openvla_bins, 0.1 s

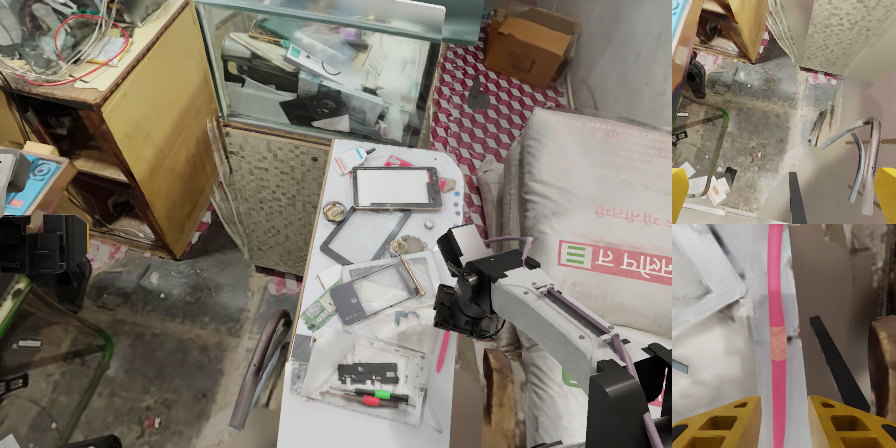R 211 177 807, 1 45 89, 96 26 -14, 22. L -370 15 553, -1 -5 100, 100 1 1, 94. Camera 839, 2 -45 -89

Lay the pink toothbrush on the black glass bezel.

128 129 130 128 128 128 63 128 128 128 128 128 128 255
